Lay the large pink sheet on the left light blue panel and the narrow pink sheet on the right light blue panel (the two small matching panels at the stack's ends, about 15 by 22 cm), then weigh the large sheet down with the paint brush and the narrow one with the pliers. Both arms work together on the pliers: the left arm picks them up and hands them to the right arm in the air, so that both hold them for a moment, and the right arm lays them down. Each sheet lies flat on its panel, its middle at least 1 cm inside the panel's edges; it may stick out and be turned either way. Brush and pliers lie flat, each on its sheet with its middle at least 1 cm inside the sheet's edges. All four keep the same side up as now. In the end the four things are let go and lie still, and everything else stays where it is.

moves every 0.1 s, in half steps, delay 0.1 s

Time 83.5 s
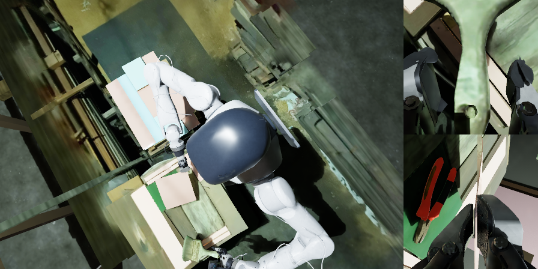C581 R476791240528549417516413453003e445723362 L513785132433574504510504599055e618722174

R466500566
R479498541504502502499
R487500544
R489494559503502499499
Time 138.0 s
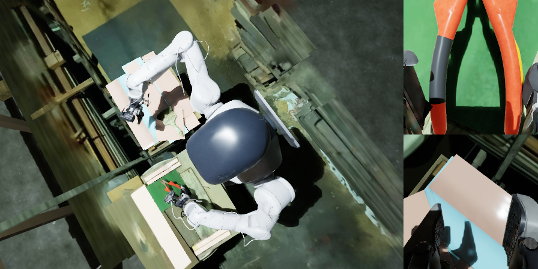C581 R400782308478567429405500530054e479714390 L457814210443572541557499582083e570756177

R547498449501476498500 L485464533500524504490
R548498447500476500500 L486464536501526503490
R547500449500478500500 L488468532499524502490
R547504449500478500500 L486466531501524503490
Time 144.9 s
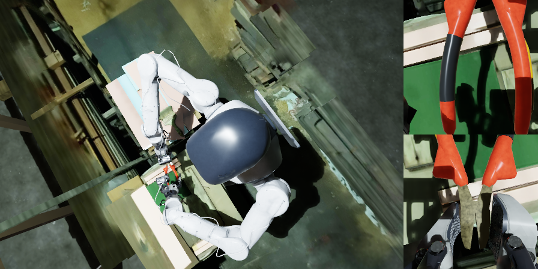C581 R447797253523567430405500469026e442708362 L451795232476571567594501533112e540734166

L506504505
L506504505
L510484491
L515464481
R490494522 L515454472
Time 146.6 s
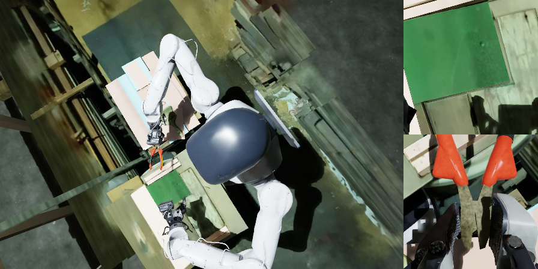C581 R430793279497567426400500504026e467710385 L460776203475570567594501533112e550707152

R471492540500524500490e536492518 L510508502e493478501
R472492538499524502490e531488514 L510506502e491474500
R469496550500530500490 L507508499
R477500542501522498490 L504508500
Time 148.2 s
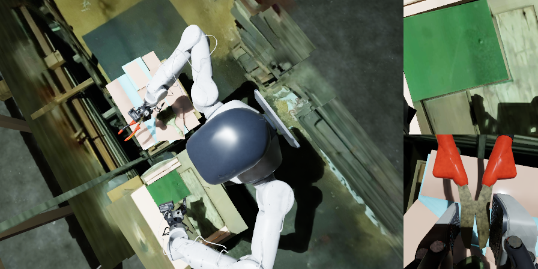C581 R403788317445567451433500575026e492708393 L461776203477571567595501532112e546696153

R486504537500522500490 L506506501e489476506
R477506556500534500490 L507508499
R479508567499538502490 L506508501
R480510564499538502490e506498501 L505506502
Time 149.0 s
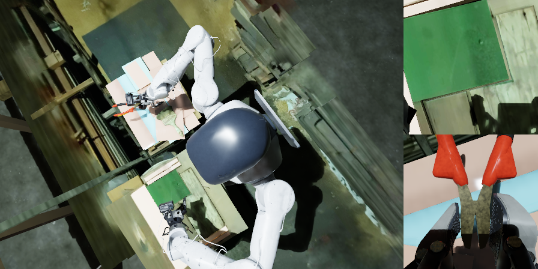C581 R396792342427567484479500598026e496710394 L461776203477570567595501532112e543691155

R495522566501538503490 L506506501
R494520563499536502490 L506506501
R493520565499538502490 L506506501e488480508
R491520564499538502490 L506506501e485476509
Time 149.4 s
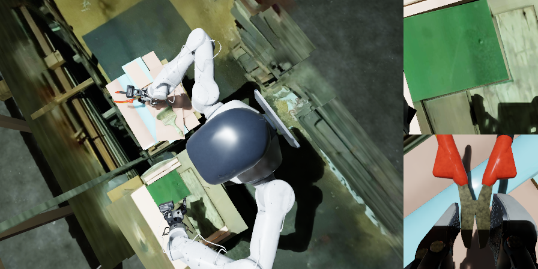C581 R395797357425566506508499600026e497715393 L460776203476570567595501533112e543691155

R493520565499538502490 L508508497
R492520567501538503490 L507508499
R491520564501538503490e486532492 L506506501
R489520563499538502490e483532490 L506506501
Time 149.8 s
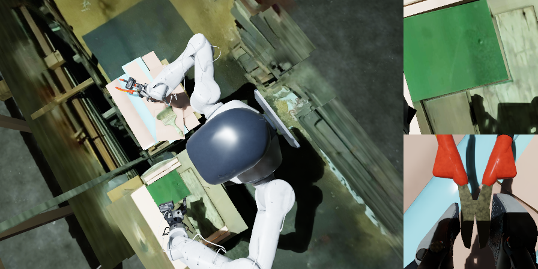C581 R394801372430566528537500593026e497722392 L461776203477570567595501532112e541688156

R489518563502536501490 L506506501e487482510
R489518563501536503490 L506508501e484478511
R491510535501520503490 L507508499
R491506531504516502490e458478501 L507508499
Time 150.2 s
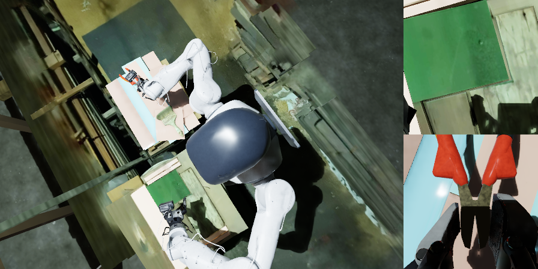C581 R393806384439565545560500580026e493727390 L461776203477570567595501532112e540685157

R494510539502522501490 L505506498
R495510546504522500490 L507506499
R494504524504512502490 L507506499e490484509
R492502518504508502490 L506506501e486482511
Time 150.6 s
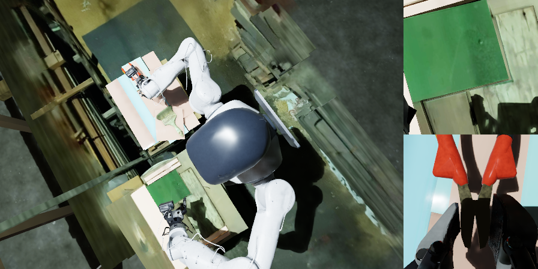C581 R393808392447565554571500570026e486725389 L460776203476570567595501533112e539685157

R496504520500510500490e477490497 L507508499
R493502521502510501490e475486498 L507508499
R494500519504506502490 L507506499
R495502515502506501490 L506506501
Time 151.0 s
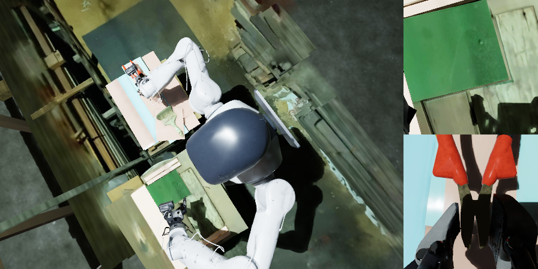C581 R392809395451565558576501565026e482724389 L460776203477570567595501532112e538683159

R496502514502506501490 L506506501e489486510
R494502513502506501490e471480496 L506508501e486484511
R496502514502508501490e465472495 L508508497
R496498514504502500490 L508506497
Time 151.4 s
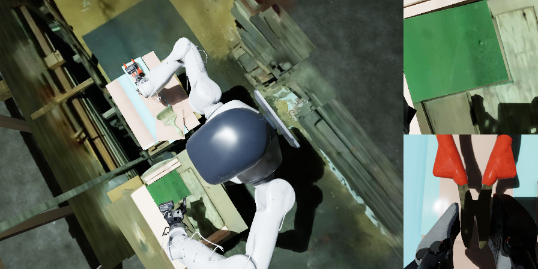C581 R392810398454565560580502560026e479723388 L460776203477570567595501532112e536681160

R499500508 L507506499
R498498504 L507506499
R495496502 L507506499
R497496503 L506506501
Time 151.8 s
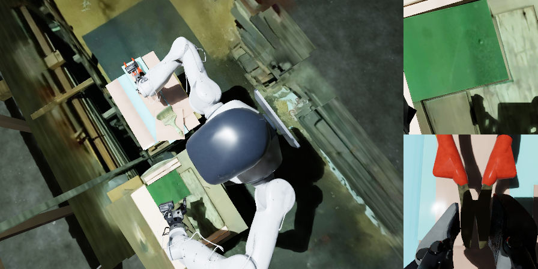C581 R392810399455565561581501559026e477721388 L460776203477571567595501532112e536681160

R497496501 L506506501
Re490494498 L507506499
Re490494498 L507506499
R497498503 L507506499
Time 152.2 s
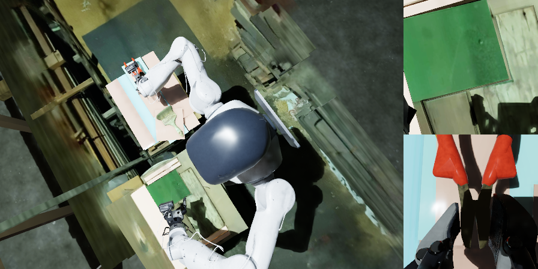C581 R392810399455565561581501559026e477720388 L460776203477571567595501532112e536681160

R497498501 L507506499
L507506499
L506506501
L504504502
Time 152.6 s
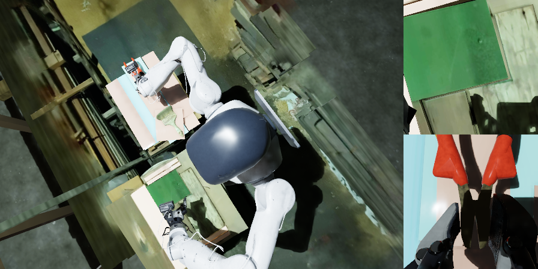C581 R392810399454565561581501559026e476720388 L461776203477571567595500532112e536681160

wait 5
R498520499
R496536498
R496536498e445480480
R494518499e453474483
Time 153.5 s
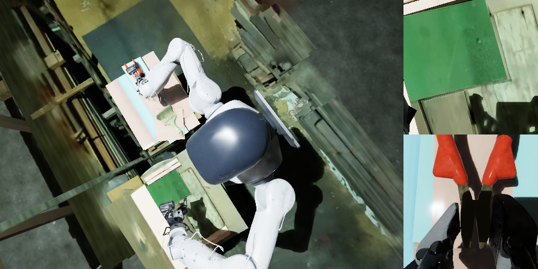C581 R392815399454565561580501559026e473720386 L461776203477571567595500532112e536681160

R492510503
R497516501
R496516498
R495514498
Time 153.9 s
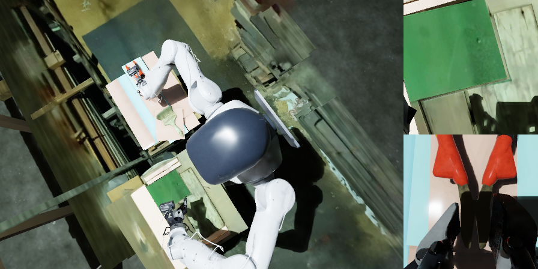C581 R391818399454564561580500560026e467717384 L461776203477571567595500532112e536681160

R497514497
R499512497e497510497
R500514500e497508497
R497512501
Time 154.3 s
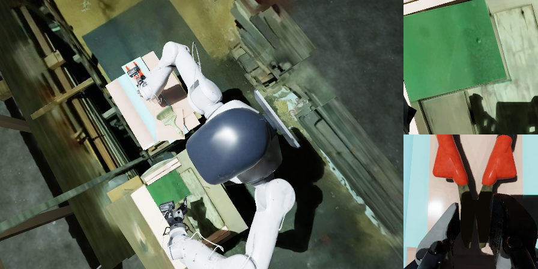C581 R391821399454564561580500560026e467721383 L461776203477571567595500532112e536681160

R498508499
R501504498
hold
hold
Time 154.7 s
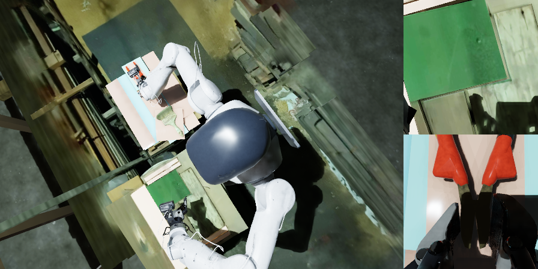C581 R391822399454564561580500560026e467722383 L461776203477571567595500532112e536681160

R500500500500500500529
R500500500500500500529
R501502498500500500524
R501502498500500500506
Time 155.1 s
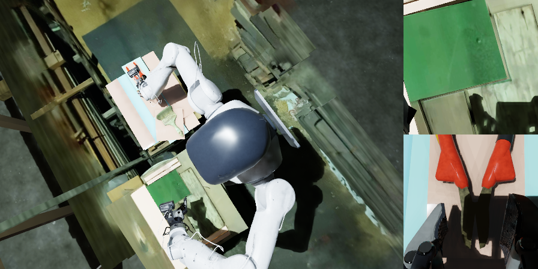C581 R390822399454564561580500560051e467722383 L461776203477571567595500532112e536681160

R503504497
R505506498
R505506498
R505482498
R505458498
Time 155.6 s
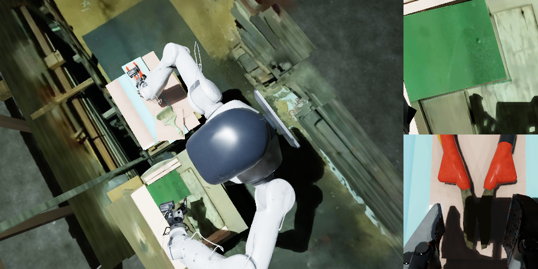C581 R391821399454564562580501560054e466720382 L461776203477571567595500532112e536681160

R499452488499496497500
R504466495505492494500e434416451
R511456509506498496500e466430463
R512440492
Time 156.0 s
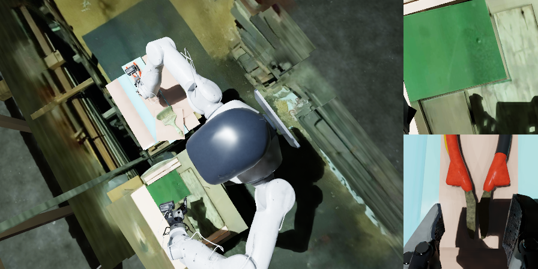C581 R391812398454564561580500560054e452700374 L461776203477571567595500532112e536681160

R510426483
R515426481
R516426479
R508458486
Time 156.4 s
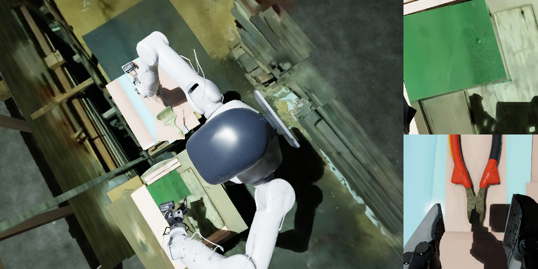C581 R394798395454564562580500560054e449684367 L461776203477571567595500532112e536681160

R502488495
R506504501
R504504500
R503504499
